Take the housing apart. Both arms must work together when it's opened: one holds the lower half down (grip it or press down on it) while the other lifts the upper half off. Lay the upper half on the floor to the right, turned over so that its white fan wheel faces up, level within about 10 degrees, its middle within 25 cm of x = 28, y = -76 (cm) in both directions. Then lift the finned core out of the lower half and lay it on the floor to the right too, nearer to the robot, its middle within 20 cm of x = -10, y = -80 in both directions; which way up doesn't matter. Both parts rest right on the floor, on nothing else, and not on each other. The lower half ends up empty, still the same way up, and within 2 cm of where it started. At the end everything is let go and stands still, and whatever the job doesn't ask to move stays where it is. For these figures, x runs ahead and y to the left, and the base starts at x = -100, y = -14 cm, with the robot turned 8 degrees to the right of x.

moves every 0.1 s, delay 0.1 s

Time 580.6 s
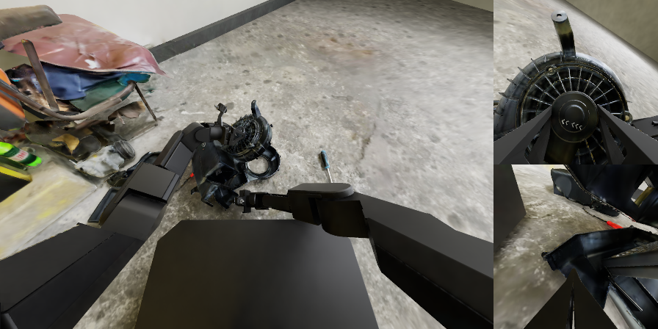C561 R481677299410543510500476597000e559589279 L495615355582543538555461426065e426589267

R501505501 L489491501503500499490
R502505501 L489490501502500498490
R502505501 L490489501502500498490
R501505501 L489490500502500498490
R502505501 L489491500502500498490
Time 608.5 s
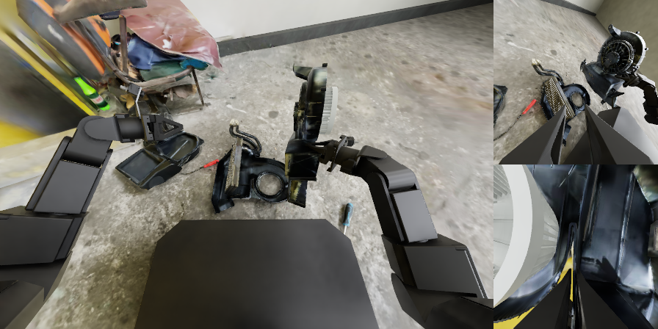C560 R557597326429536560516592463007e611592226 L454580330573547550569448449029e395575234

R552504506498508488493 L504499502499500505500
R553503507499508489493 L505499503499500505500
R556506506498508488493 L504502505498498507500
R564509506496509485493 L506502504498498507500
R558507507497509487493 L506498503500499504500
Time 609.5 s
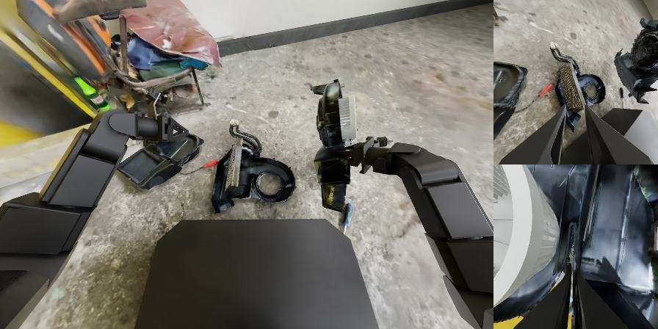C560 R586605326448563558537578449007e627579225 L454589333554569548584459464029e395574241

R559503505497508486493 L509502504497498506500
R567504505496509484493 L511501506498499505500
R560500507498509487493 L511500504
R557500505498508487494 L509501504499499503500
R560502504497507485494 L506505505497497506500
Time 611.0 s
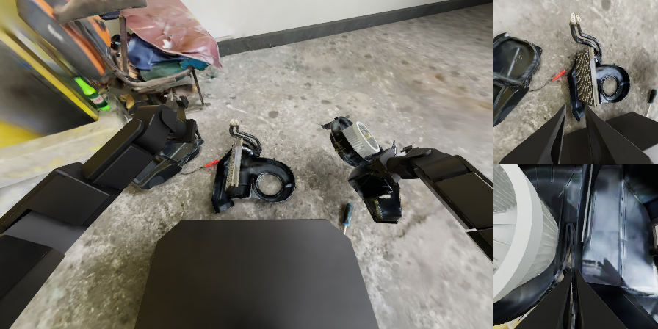C560 R626625321488591539560538430006e639562230 L457603337520591535598484486029e400569261

R567495498497509485494 L503506505497498504500
R570495499497508483494 L505507506496497505500e505488522
R577495498496509481494 L509508508496498506500e506485527
R571490498498510484494 L504503506498500505500
R571493497498510484494 L502507505498498504500
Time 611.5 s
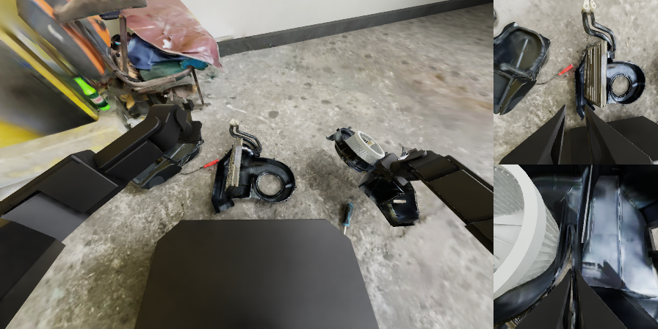C560 R637632319500595531562524426006e640560234 L458607338510595530599492491029e401566268

R573496496497509481494 L505513504497497505500
R577500495496510480494 L510515505496498505500e511492522
R572507494497510481494 L511519504498499503500e509493518
R565514494498510481494 L507521503500500503500
R558516492499509483494 L507524499
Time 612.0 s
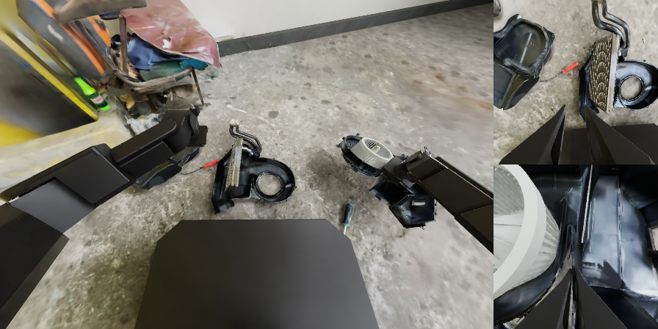C560 R652640319520595525564507423006e639561240 L458614339501597526600500496029e405564274

R553516491500509485494 L511532495
R554514490500509484494 L510538493e512514499
R555506490501510485494 L509534492497500500500e510511500
R552502490502509487494 L509532493
R549501490503508487494 L511534495
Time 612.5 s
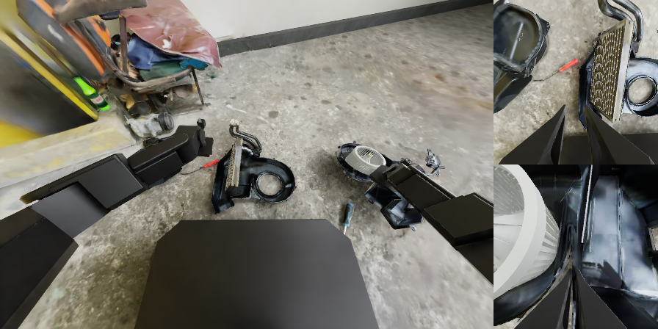C560 R656655319531592525563500422006e632569245 L460629337499597525600501497029e409569273

R547498489502508488494 L510533493
R544495488501508490494 L509533492
R544493487501508491494 L508529496
R543494486501508491494 L509528494
R543493485500508492494 L508522494
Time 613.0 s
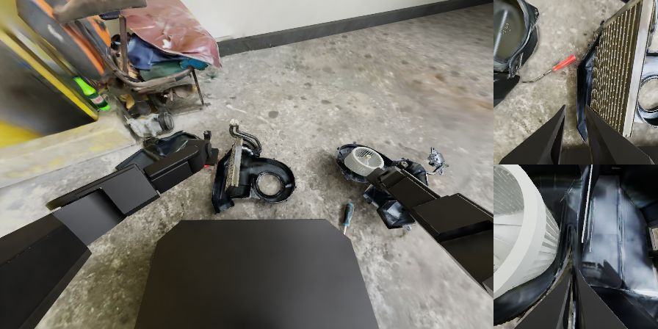C560 R658660320536589529562500422006e629572247 L463643335499597526600502497029e414575271

R542494485500508492494 L506512497
R542497485500508492494 L505505498
R541499484500507492494 L506501500
R540499483499507492494 L506501500
R539500481499507492494 L507501500
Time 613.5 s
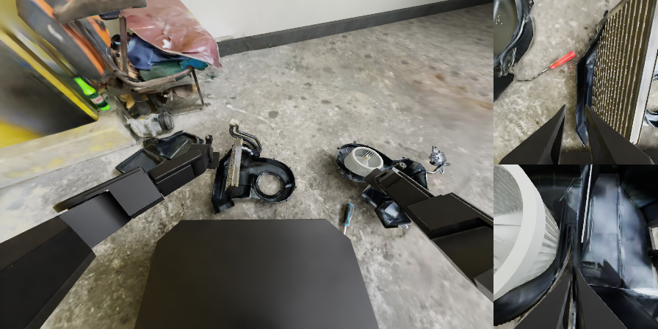C560 R659662321538587531562501422006e627574249 L463647334499597525600502497029e415577270

R538500482499508492494 L506501500
R538499481498508492494 L505500500
R537499481499507493495 L503500500
R537499481499506493495
R537499481498507493495
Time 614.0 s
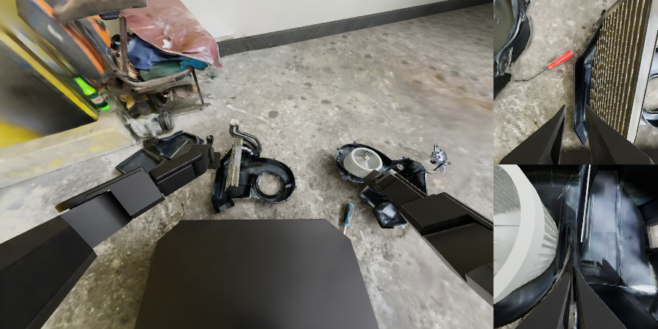C560 R659665322539586533562502421006e625575250 L465647334500597524600501497029e416577271

R536497481498507493495
R536494481498507493495
R536494480498506493495
R536495480498506493495
R536494480498507493495
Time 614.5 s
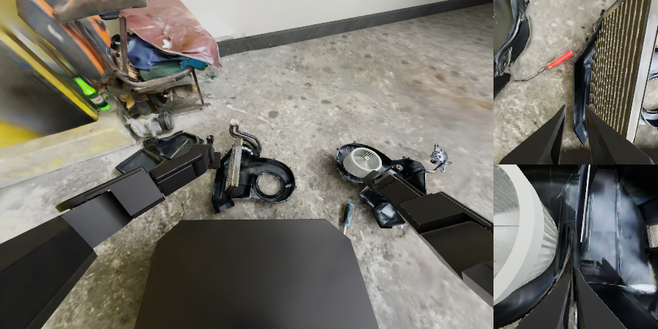C560 R660666322540586533561502421006e625575251 L465647334500597524600501497029e416577271

R532494482498506494495
R526494485498504496495
R520495489498503497495
R517496490499502497495
R511498493
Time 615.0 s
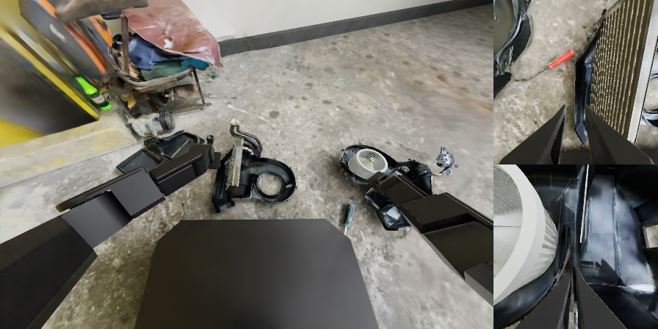C560 R665665319544584531559499419006e625575251 L465647334500597524600501497029e416577271

R506499495
R502502496
R500503497
R500502498
R500502498
R500504498
R499505498
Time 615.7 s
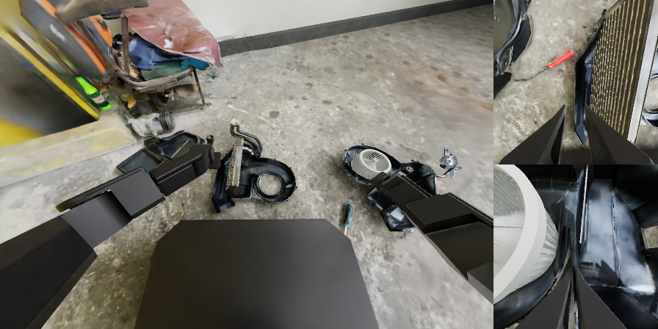C560 R668664319546584531558498418006e626574250 L465647334500597524600501497029e416577271

R499506498
R498508498
R498509498
R496509500
R493508502
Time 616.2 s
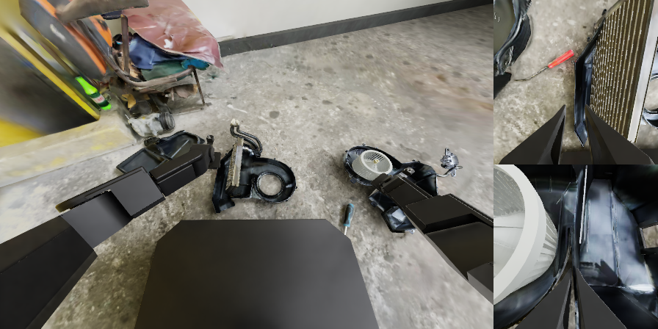C560 R670665318547583531558498419006e626574250 L465647334500597524600501497029e416577271

R491508503
R490507503
R490507503
R490507504
R490507503
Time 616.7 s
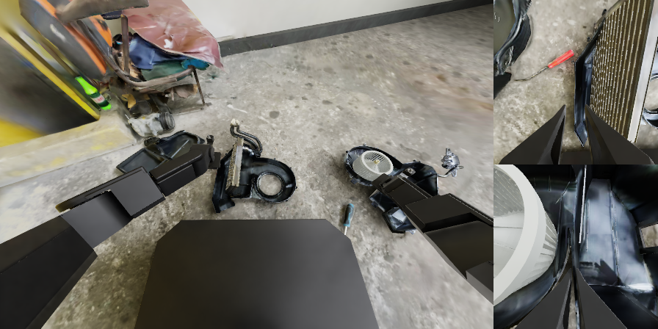C560 R670665317547583531558497418006e626574251 L465647334500597524600501497029e416577271

R490506504
R490505503
R491505503
R492505503
R494503503
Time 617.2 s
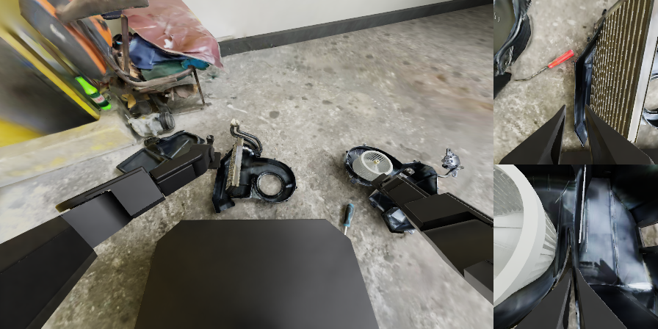C560 R670665317548583530557497418006e625574252 L465647334500597524600501497029e416577271

R495502502500500501517
R496502502500500501517
R497502502500499500513
R496503501
R496503501
R497503500
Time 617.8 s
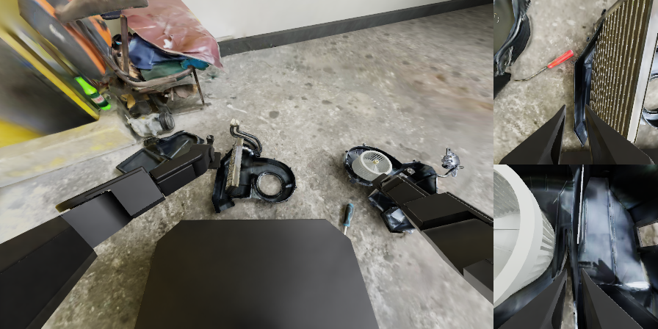C560 R670665317548583529556496417021e626574251 L465647334500597524600501497029e416577271

R497503500
R489489495
R481475490
R474464494503496501500
R478456496503497500500
R478449500503498500536
R475447499503498500536
